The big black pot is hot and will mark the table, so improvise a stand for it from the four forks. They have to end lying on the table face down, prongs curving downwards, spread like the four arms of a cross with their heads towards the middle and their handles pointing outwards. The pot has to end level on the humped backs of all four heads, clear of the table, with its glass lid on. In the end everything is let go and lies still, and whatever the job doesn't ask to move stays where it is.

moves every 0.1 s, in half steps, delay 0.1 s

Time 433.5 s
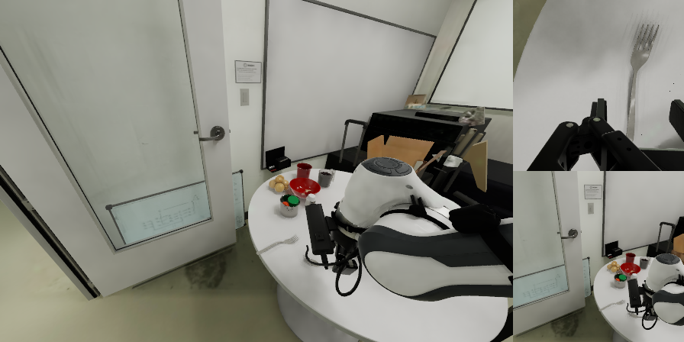C528 R562619336503598521510479597069e617481255

R512488500528500500500
R511490504526500500500
R509490507526500500500
R504490501526498498500
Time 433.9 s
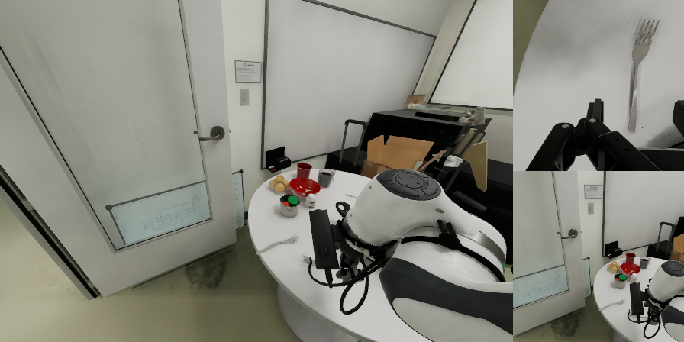C528 R563617333504595530511469595069e619483245

R504490497528498498500
R501492496528498500500
R504494501522498501500
R505496507516498500500e514532461
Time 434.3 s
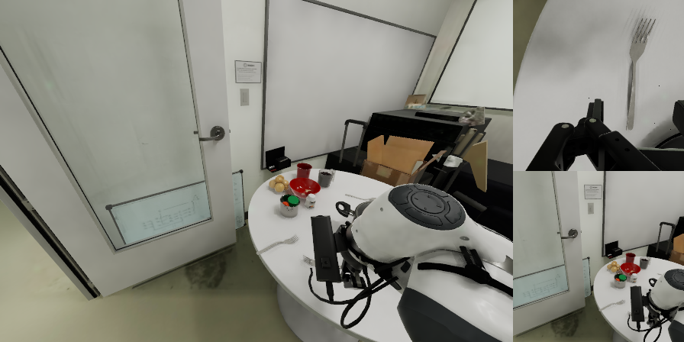C528 R563616331506592539511460591069e621487238

R504496514510498500500e509524478
R502496516506498501500
R504498512
R503500508
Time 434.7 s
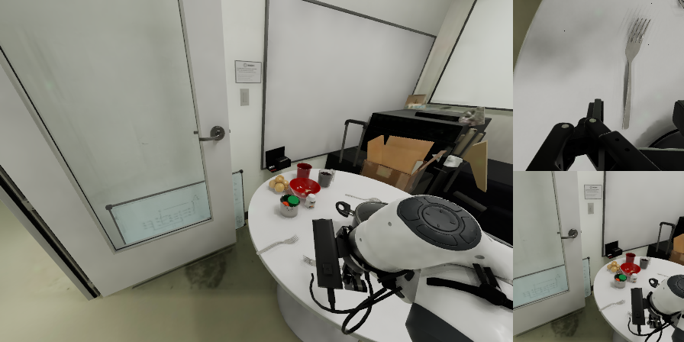C528 R563616332506590543510456589069e622490234

R503500504
hold
hold
hold
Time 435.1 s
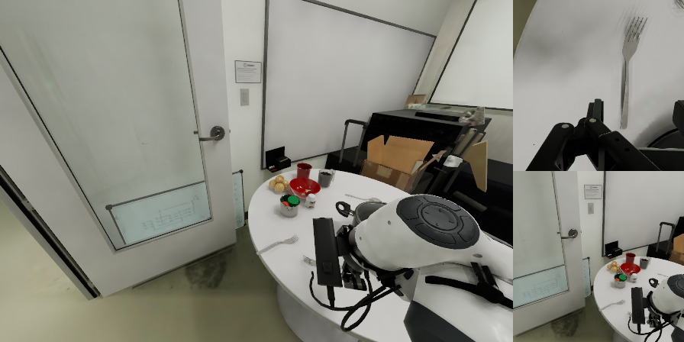C528 R563616333506590543511456589069e622490234

hold
hold
hold
hold
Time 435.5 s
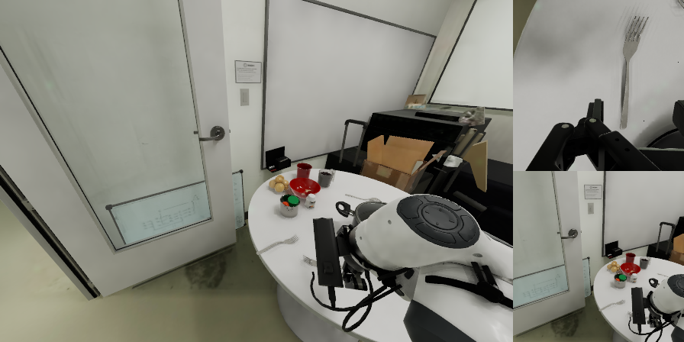C528 R564616333506590543510456589069e622490234

hold
hold
hold
hold
